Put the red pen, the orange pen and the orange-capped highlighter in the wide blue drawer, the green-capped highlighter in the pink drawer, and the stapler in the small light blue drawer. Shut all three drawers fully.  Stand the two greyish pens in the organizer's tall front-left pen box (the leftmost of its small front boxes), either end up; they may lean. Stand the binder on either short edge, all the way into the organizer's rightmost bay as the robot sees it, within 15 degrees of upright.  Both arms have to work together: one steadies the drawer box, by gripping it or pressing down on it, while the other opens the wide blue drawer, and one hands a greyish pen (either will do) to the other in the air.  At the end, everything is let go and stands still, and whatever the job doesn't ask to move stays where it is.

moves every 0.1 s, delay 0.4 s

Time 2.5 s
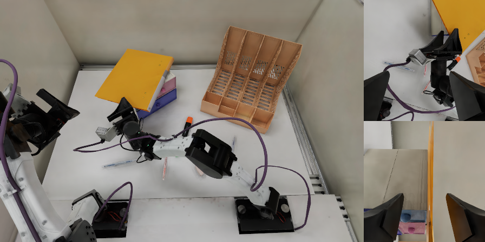C559 R439670373443502582498400502065 L412630329495566575571450549093

R498489506502500503500 L502497500
R498489506502500503500 L502497500
R498489507502500503500 L502497500
R498489506502500503500 L502497500
R498489506502500503500 L502498500
R499489506502500503500
R499490506502500503500
R498489506502500503500
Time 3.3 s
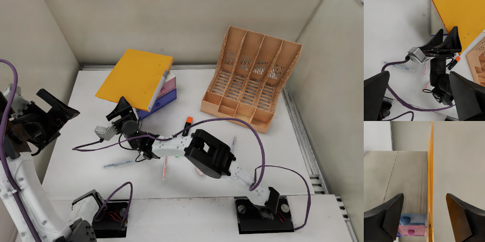C559 R438670374443503582498400502065 L412630329495566575571450549093

R494487515502499503500
R489485523502498503500
R488481527502499505500
R492482527503500505500
R497487519502501504460
R498490511502500503460
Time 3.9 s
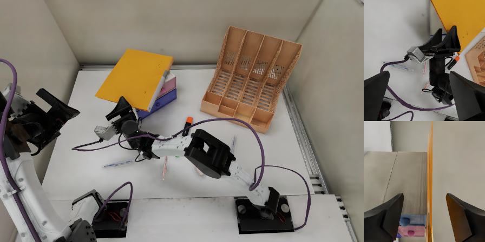C559 R437669375443502582498400501065 L413629329496566575571449549093

R498492506501500502460
R499491505502499503473
R499490505502500503478
R499489505502500503492
R499489505502500504493
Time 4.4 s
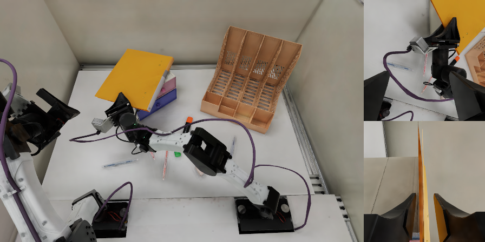C559 R435667381443500582501400500025 L413629329496566575571449549093

R499488505502500504493
R500483503500500502493
R502478500499500499493
R505464498499500500493
R507451495499501501493
R518432492499503508493
R528416490500506516493
R551408489501510527493
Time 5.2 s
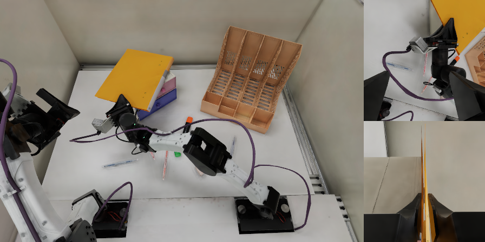C559 R435667381443501582499400501009 L413629329496566575571449549093

R569402489501515536493
R582405489502517539493 L503506499499511507500
R585405491503518541493 L507512499499523514500
R586409492503518540493 L512526498497536520492
R587416495502519539493 L516539498494545524492
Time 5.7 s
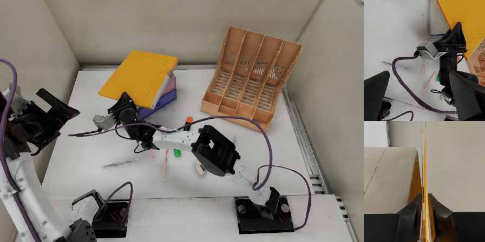C559 R442661378446507584500400509009 L413629329496566575571449549093

R589423497501519537493 L518549498492550525488
R589429496501519536493 L518551498492551525493
R588435495500518534493 L517553499492550525489
R586439493500518533493 L517554499491550524493
R584444492499517531493 L516553500491549524489
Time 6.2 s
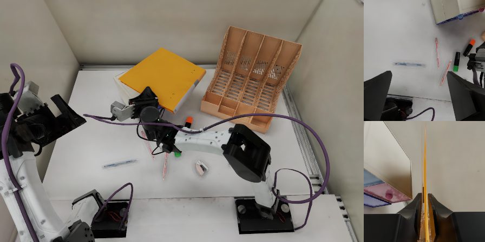C559 R469644373462499592530405511009 L416636328507569572590464525085

R583450491498517529493 L513551502492548525493
R582456491496516527493 L512552502493547526489
R581460491495516526493 L511552503494547526493
R580464490495515525493 L511552503494547526489
R579468489494515525493 L511551504494547525494
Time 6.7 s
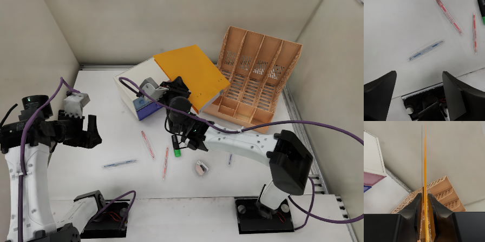C559 R498627371484493598561421505009 L425654327528581552594489468070

R577467489494514525493 L514550506495546524490
R576465488494514526493 L516550506496545523494
R574459487495514528493 L515551504496536518492
R573457485496513529493 L513552502497529514500
R570459483495511529493 L504545495495515510500
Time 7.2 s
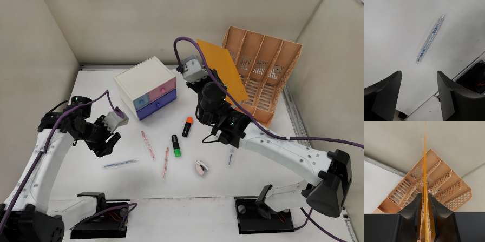C559 R527615368504499600580440497009 L434672327529593525559503419055

R567463483494510529493 L499538488494507506500
R565463482495510529493 L495524490496501504500
R563463482496510529493 L495514493497500503500
R557461486499510525493 L496508495498500503500
R551462491501510522493 L496507495498500503500
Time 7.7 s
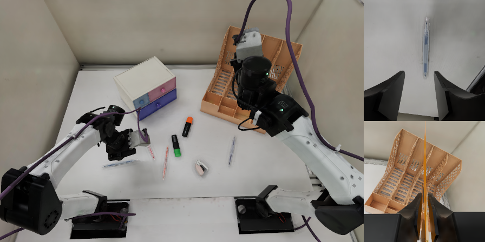C559 R556603366522512597592465483009 L441690326520598507522503402047

R540461496505509515493 L495507495498500503500
R534458499510508510493 L495507494497500503500
R520466499511505506493 L495507493497500503500
R510472498510502504493 L495507493497500503500
R503477497510501503493 L495507493497500503500
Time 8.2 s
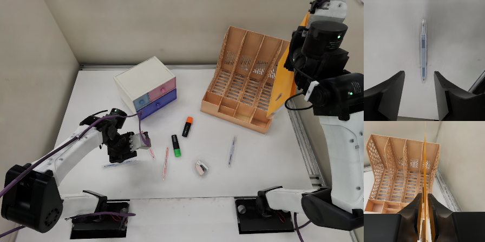C559 R582589361535524591594491466009 L441693325520598506521502402047

R501476497510500502493 L495507493497500503500
R502476498510501502493 L495507493497500503500
R502475498510501502493 L495507493497500503500
R502475498510501502493 L495506494497500503500
R502475498511501502493 L496505495498500503500
